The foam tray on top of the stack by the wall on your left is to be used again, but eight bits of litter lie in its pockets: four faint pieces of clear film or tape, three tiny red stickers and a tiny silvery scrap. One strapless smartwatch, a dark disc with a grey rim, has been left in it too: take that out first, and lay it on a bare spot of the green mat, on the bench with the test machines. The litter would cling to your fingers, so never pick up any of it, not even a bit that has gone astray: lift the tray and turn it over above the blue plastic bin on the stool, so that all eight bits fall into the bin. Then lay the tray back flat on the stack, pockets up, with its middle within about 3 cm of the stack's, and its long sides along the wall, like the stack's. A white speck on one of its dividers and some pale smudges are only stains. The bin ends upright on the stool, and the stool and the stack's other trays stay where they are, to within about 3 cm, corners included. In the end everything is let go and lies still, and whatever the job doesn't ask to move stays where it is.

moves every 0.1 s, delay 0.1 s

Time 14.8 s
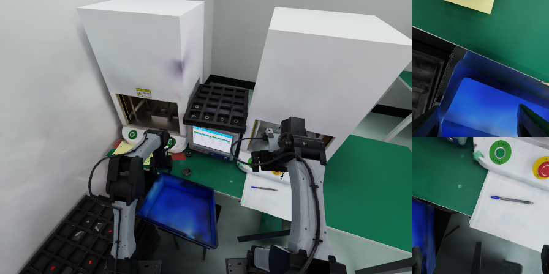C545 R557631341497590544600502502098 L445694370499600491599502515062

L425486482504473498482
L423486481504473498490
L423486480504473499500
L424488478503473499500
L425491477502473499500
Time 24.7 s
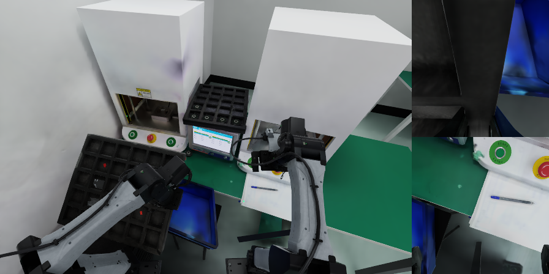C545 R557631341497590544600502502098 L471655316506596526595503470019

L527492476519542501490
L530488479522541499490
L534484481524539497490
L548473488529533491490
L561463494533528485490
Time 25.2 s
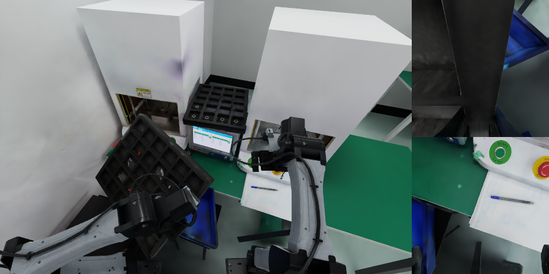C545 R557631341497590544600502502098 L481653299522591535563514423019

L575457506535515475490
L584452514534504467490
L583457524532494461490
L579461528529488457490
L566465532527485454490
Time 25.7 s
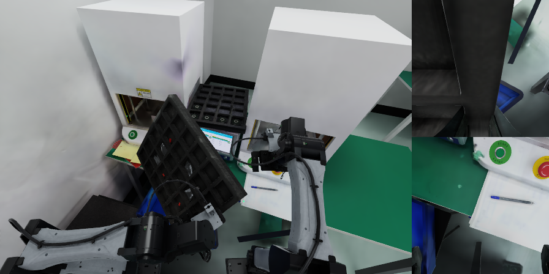C545 R557631341497590544600502502098 L506647298548566557557526422019

L555464534526484451490
L540460534527484449490
L529454534528485448490
L518443533531486448490
L508434532535486447490
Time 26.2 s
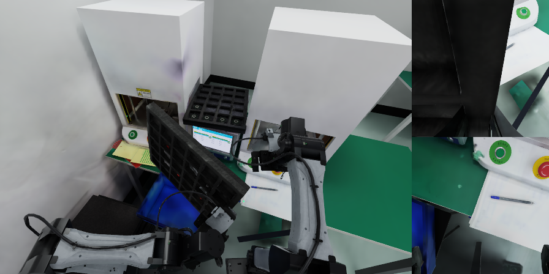C545 R557631341497590544600502502098 L519648306557535574574517435019

L499424528538486448490
L491415524541487449490
L486416518539488454490
L481419513537489458490
L478428509532491465490
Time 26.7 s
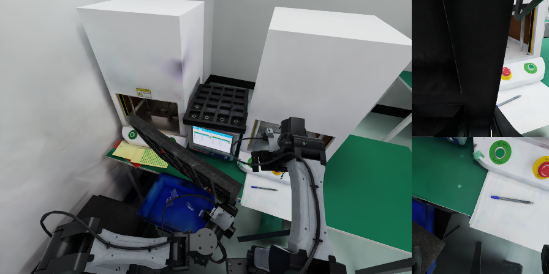C545 R557631341497590544600502502098 L524640313556501583583507444019

L476437505526493471490
L477447501521495477490
L480456498516497483490
L485465496512499489490
L490475496510500494490
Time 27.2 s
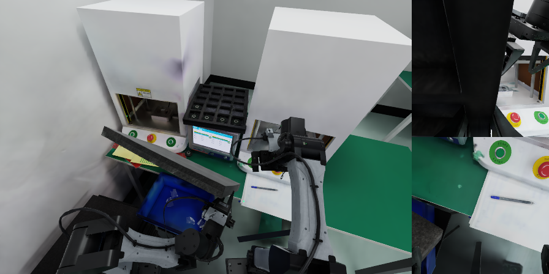C545 R557631341497590544600502502098 L520627315545474586588494453019

L494481496510501497490
L496483496509502498490
L497486496508502499490
L499489496507503499490
L501491495506503499490
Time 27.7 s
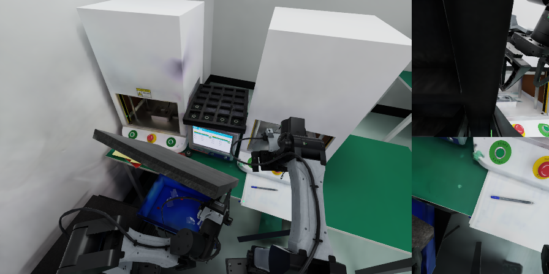C545 R557631341497590544600502502098 L518625315543469585588494454019

L502493496504503499490
L502497498
hold
hold
hold
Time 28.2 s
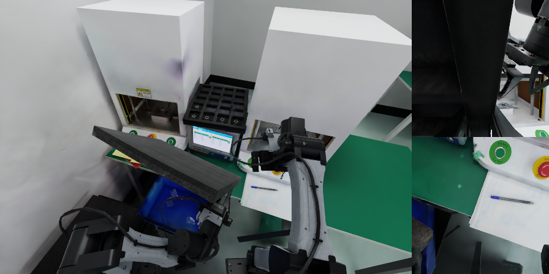C545 R557631341497590544600502502098 L518622314545465582587496451019

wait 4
L499502503
L497502506499499501490
L492502512500497501490
L488501517501496500490
L481498523502496499490
L477495526502495498490
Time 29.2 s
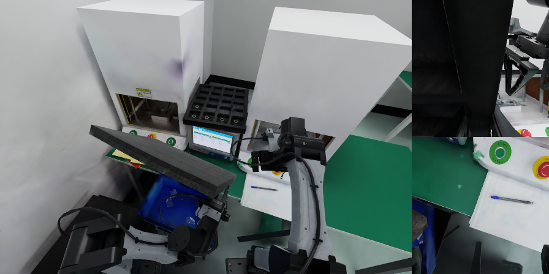C545 R557631341497590544600502502098 L516625319542466584589499455019

L473490526503496497490
L472484524504497495490
L471481521505498494490
L471479519506499493490
L471477514507500493490
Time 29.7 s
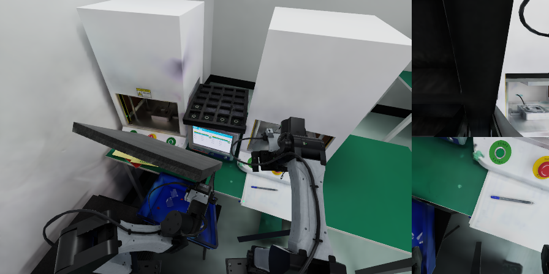C545 R557631341497590544600502502098 L504623332534463587593500464019

L470473512508501492490
L470468507509502491490
L470465504511502490490
L472464498512503490490
L473463495513504490490
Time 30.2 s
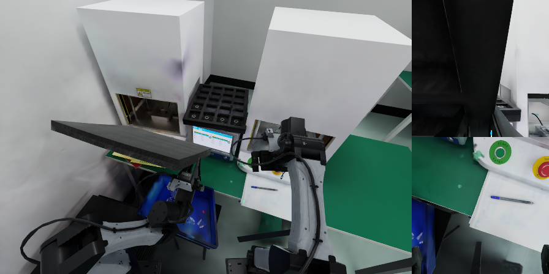C545 R557631341497590544600502502098 L492616339527454584594496467019

L476463491513505490490
L477462488513505490490
L484469487510505492490
L488475488509504493490
L493482490506503494490
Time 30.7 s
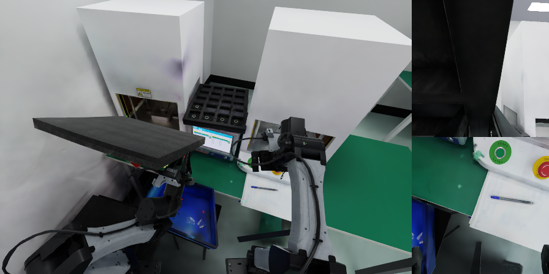C545 R557631341497590544600502502098 L484607339525443578594494465019

L495486492505503495490
L495487493504502495490
L495488493504502495490
L494488493504501495490
L494488493503501495490
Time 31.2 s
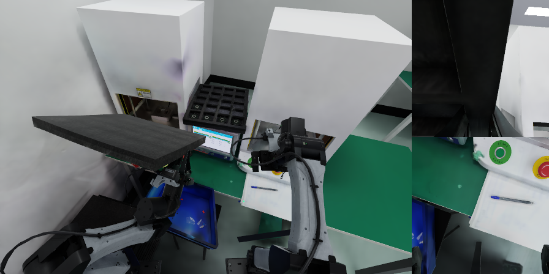C545 R557631341497590544600502502098 L484606338526442577593494464019

L495489494503501496490
L496491495502501496490
L498493497502501498490
L499497499
L501498499
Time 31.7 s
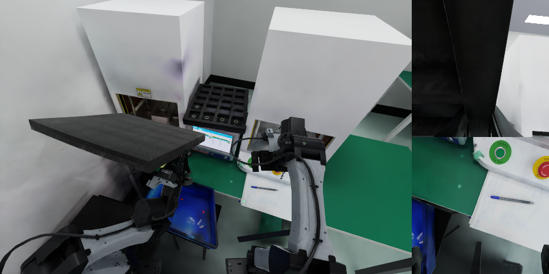C545 R557631341497590544600502502098 L482603337525439575592492463019

hold
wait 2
L500502501496500500490
L499505501492500499490
L498514502481500499490
L498525506471499499490
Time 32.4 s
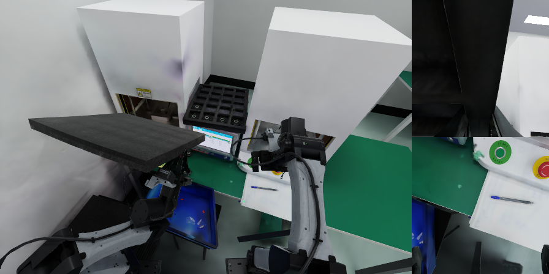C545 R557631341497590544600502502098 L482602336525440576592490462019

L499538509459498501490
L501549514451496504490
L499554514446493510490
L496559512443492515490
L487562504442491520490
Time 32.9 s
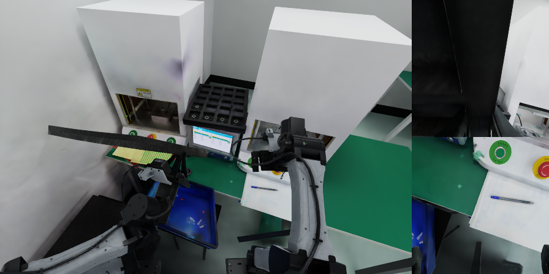C545 R557631341497590544600502502098 L481605335527473593589470466019

L476561494440491523490
L462561490438490524490
L451562488436489525490
L439566495435486520490
L430569500434481516490
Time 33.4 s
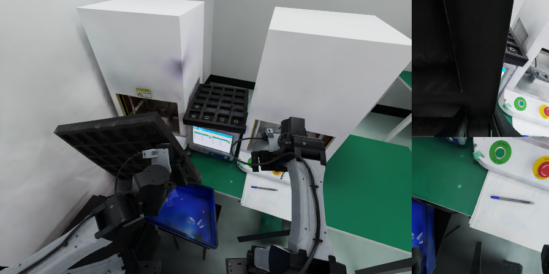C545 R557631341497590544600502502098 L478614337526530592594469484019

L427567506438478506490
L433561508445477498490
L431550515456474490490
L427536522465471486490
L419529525475468486490
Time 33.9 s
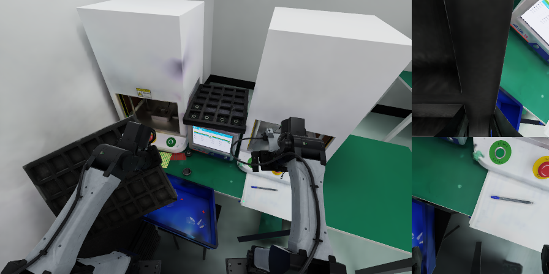C545 R557631341497590544600502502098 L446633349506585553586469540019

L413525525480467488490
L409529519485467493490
L406532515487467497490
L408543508487469502490
L408550506488470506490
